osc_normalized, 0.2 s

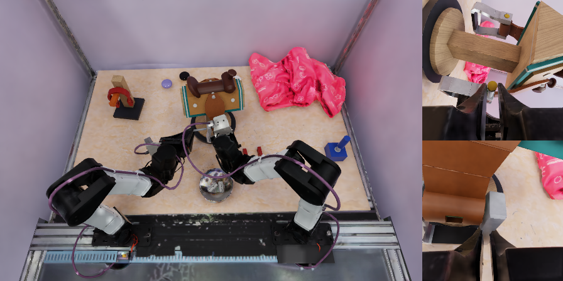R 354 -60 85, 96 8 -28, 16 -95 28, 8. L 331 73 135, 96 -19 -21, 24 14 96, 12. Camera -161 -26 951, 49 2 -87, 0 -100 -3

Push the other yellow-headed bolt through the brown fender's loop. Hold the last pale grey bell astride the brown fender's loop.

[0.000, 0.000, 0.000, 0.000, 0.000, 0.000, 1.00, -0.001, 0.000, 0.001, -0.004, 0.000, -0.007, 1.00]
